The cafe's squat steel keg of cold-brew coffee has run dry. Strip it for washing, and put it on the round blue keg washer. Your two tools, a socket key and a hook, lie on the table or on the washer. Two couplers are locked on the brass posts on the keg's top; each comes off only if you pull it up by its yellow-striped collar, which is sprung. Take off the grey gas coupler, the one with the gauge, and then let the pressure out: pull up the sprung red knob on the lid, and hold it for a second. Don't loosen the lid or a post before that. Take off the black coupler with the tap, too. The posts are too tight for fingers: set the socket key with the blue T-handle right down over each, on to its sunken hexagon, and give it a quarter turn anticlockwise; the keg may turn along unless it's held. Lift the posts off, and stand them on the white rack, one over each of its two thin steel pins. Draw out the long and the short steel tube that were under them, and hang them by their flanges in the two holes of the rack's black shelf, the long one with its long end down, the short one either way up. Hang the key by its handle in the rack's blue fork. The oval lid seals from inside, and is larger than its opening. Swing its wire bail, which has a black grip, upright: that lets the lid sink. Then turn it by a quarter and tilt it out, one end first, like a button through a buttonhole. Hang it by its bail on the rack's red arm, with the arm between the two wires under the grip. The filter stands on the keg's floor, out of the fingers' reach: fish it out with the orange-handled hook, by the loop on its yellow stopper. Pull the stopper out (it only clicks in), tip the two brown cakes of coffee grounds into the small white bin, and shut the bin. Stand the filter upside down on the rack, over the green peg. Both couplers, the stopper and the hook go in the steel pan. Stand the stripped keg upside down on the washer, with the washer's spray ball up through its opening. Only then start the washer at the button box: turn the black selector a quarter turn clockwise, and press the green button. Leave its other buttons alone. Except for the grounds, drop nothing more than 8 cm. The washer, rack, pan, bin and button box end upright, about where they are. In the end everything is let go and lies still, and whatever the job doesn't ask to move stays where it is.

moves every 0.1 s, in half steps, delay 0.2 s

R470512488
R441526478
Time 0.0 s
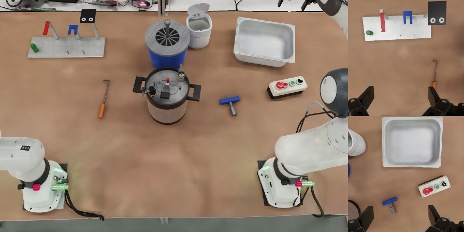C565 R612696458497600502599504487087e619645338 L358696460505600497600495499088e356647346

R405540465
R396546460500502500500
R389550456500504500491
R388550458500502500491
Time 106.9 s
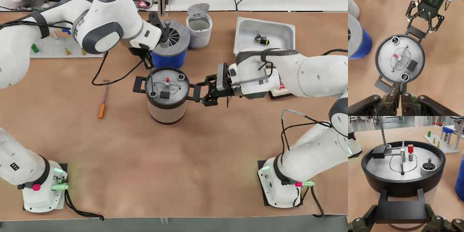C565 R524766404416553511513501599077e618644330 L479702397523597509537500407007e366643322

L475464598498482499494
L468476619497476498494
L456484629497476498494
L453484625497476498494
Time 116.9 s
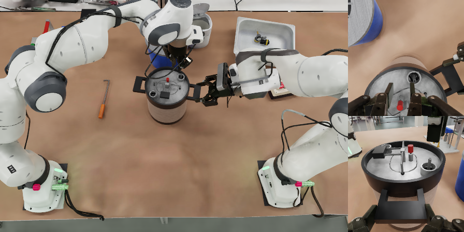C565 R524766404416553511513501599077e618644330 L505746421500600500579500439030e403668358

L506500497
hold
hold
L500500496
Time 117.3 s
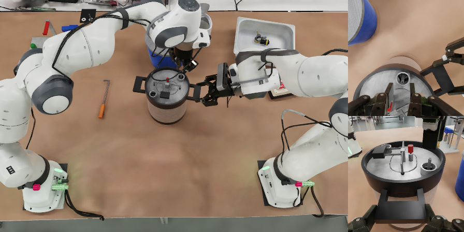C565 R524766404416553511513501599077e618644330 L508746420499600500579500439030e406671358

hold
hold
hold
hold
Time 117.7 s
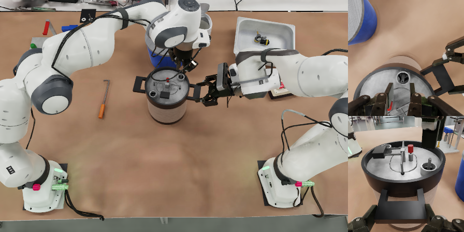C565 R524766404416553511513501599077e618644330 L508746420499600500579500439030e406671358

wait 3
L502518501
L502534501
L502544501
L501542503
L499532502
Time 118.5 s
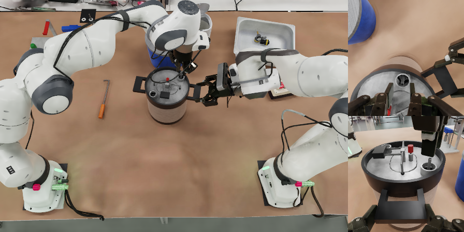C565 R524766404416553511513501599077e618644330 L508752420499600499579500439030e406671358

L501528503
L502514501
hold
L500496500500502500470
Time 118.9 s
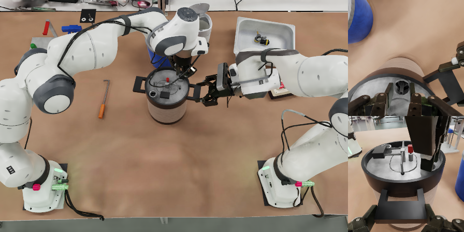C565 R524766404416553511513501599077e618644330 L508757420499600499579500439030e406672359

L500498500500502500470
L500500500500500500474
L500500500500500500483
L500500500500500500493
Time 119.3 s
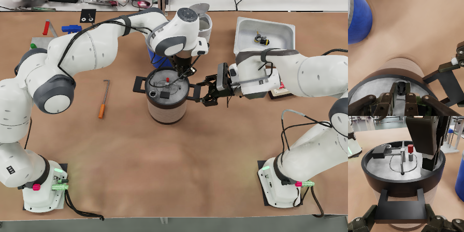C565 R524766404416553511513501599077e618644330 L508757420500600499579500438008e406672359

L500500500500500500494
L500500500500500500494
L500500500500500500494
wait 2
L500488500
L500476500
L500452500
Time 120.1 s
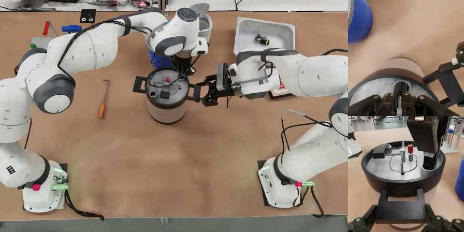C565 R524766404416553511513501599077e618644330 L508757420500600499579500438006e406672359

L500438500
L499424502
L498418499
L477414503
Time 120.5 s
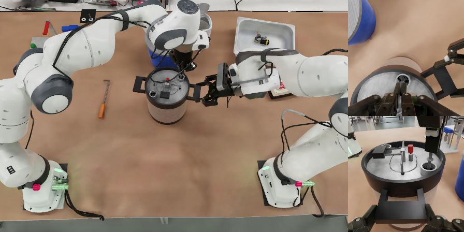C565 R524766404416553511513501599077e618644330 L508744420500600500579500439006e405670358

L457414511
L428408522
L413406525
L408404522
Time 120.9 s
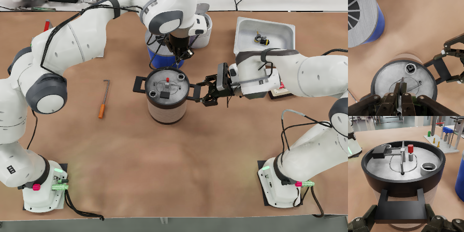C565 R524766404416553511513501599077e618644330 L500726423499600500579500439006e401666356

L410406521
L409414527
L404420533
L396434543
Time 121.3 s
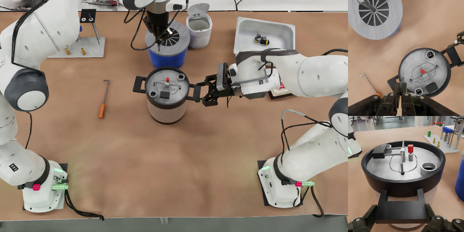C565 R524766404416553511513501599077e618644330 L480705429499600500579501439006e391658354

L391444547
L389466555
L390478558
L390492565
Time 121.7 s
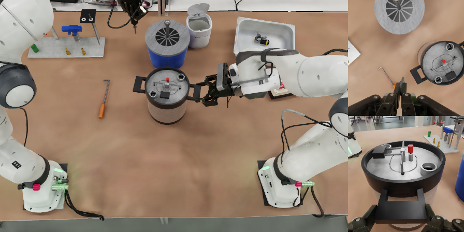C565 R524766404416553511513501599077e618644330 L456693440499600500579501439006e383655353

L391496568
L395508574
L399514579
L408532583
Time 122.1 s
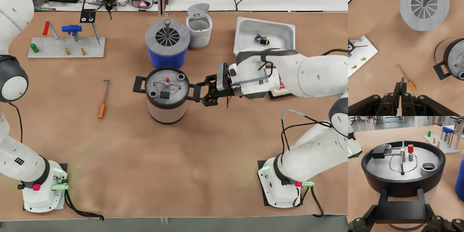C565 R524766404416553511513501599077e618644330 L432692454499600499579501439006e376654356

L414542585
L425562582
L430572580
L440588574
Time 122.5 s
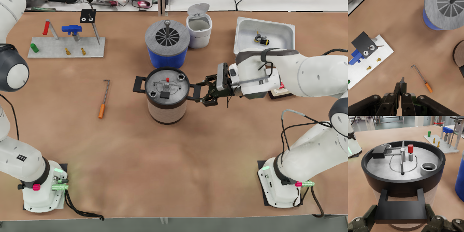C565 R524766404416553511513501599077e618644330 L412702472499600499579500439006e372657363

L447596571
L451596567
L453594568
L458580559
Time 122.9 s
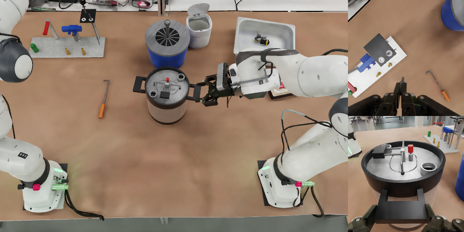C565 R524766404416553511513501599077e618644330 L399722487499600499579500439006e370663372

L465570551
L474548538
L480536532
L493516517
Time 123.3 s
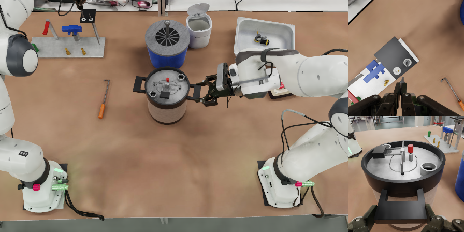C565 R524766404416553511513501599077e618644330 L390739498499600499579500439006e368670380

L501502507
L504494500
L501496498
hold
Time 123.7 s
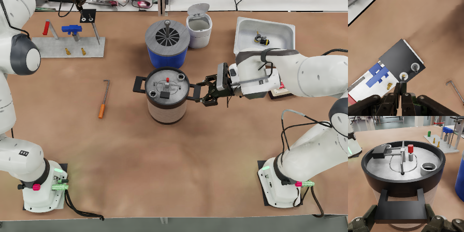C565 R524766404416553511513501599077e618644330 L390740500500600499579500438006e368672382

hold
hold
hold
hold
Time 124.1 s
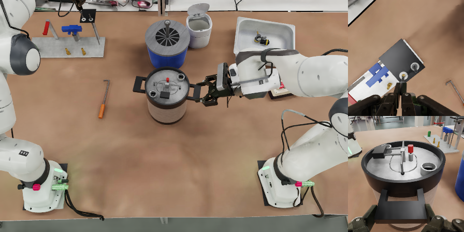C565 R524766404416553511513501599077e618644330 L390740500500600499579500438006e368672381

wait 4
L501506503
L501510503
L503514504
L502514501
L502514501
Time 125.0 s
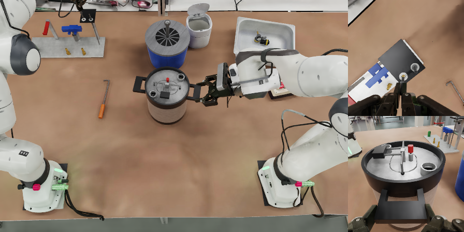C565 R524766404416553511513501599077e618644330 L390742500500600499579500438006e368672381

L500512500
L500512500
L500500500
L500500500
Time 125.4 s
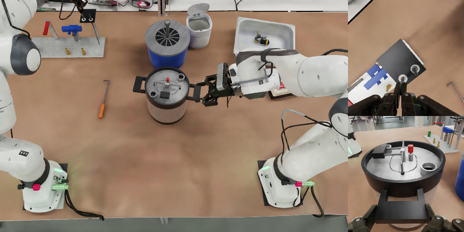C565 R524766404416553511513501599077e618644330 L390745500500600499579500438006e368672381

hold
hold
hold
L500494500
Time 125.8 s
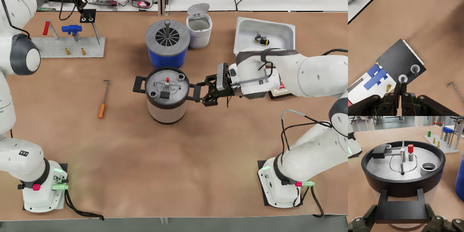C565 R524766404416553511513501599077e618644330 L390745500500600499579500438006e368672381

L500486500
L500482500
L500480500
L501490498
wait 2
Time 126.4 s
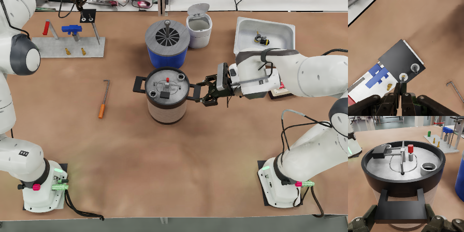C565 R524766404416553511513501599077e618644330 L390741500500600500579500438006e368672381

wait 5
L502506501
L502512501
L501512503
L499512502
L500512500
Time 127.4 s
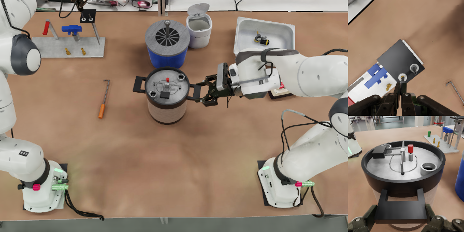C565 R524766404416553511513501599077e618644330 L390743500500600499579500438006e368673382

L500510500
L502510501
L502512501
L502510501
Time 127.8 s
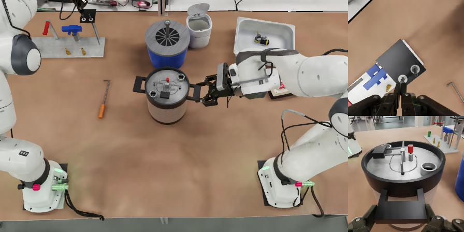C565 R524766404416553511513501599077e618644330 L390745500500600499579499438006e368673382

L500500500
L500500500
hold
hold
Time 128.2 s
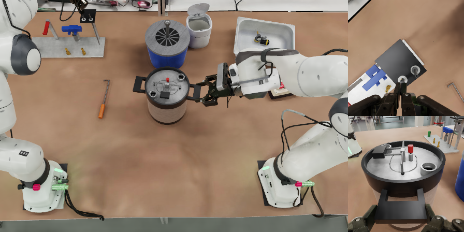C565 R524766404416553511513501599077e618644330 L390746500500600499579500438006e368673382

hold
hold
L500512500
L500524500
L500528500
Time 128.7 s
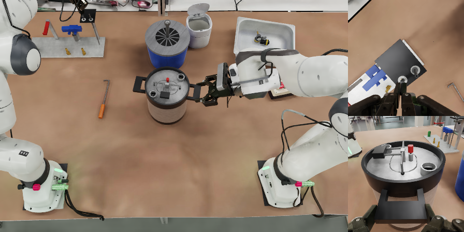C565 R524766404416553511513501599077e618644330 L390747500500600499579500438006e368672381

L500522500
L500508500
hold
L500500500500500500514
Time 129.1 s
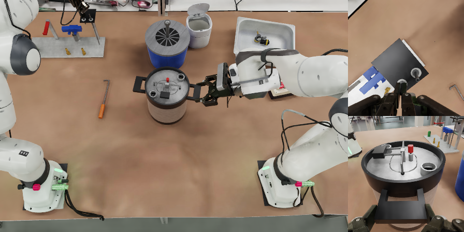C565 R524766404416553511513501599077e618644330 L390751500500600499579500438006e368672381

L500500500500500500514
L500500500500500500513
hold
hold
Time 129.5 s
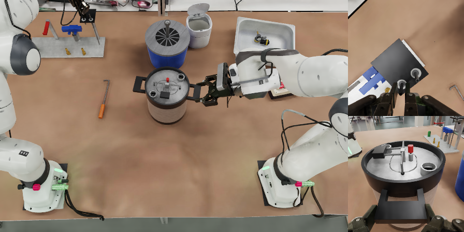C565 R524766404416553511513501599077e618644330 L390751500500600499579500438021e368672381

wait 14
L500468500
L500438500
L516418479501510507500
L532424459504522514500
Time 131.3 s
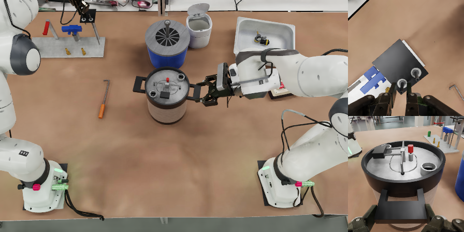C565 R524766404416553511513501599077e618644330 L390745500500600500579500438020e369670379

L561440431510536524500
L568448415514544528500
L572456408515548531500
L569458410513548530500
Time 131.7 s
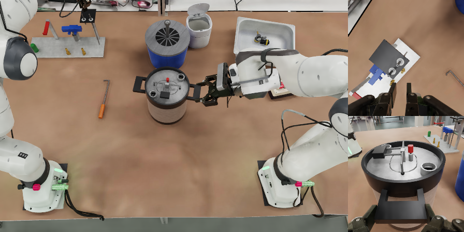C565 R524766404416553511513501599077e618644330 L401730488485599507560515421020e372662369

L568464415513548530506
L571470414516548529506
L570480411516548529518
L570484411515548531513
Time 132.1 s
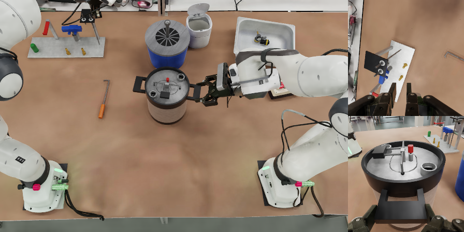C565 R524766404416553511513501599077e618644330 L418721469469592526521533408025e373651350

L572490412513548530524
L574494413514550528515
L572498412514550528518
L569500413516548529511
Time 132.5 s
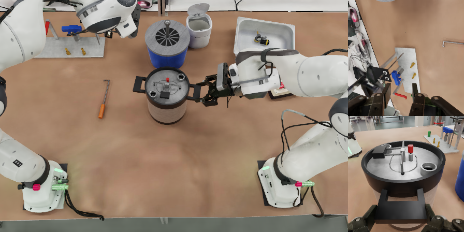C565 R524766404416553511513501599077e618644330 L435718450463580547477542412045e372646335

L575504411515548531500
L576510414513550530500
L573516415514550528500
L570520415514548528500
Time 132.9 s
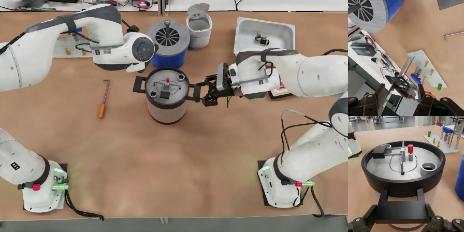C565 R524766404416553511513501599077e618644330 L452719430469566569437540433057e370644326

L570534415514546528500
L573544419512546527500
L570562424511544525500
L566570427511540525500
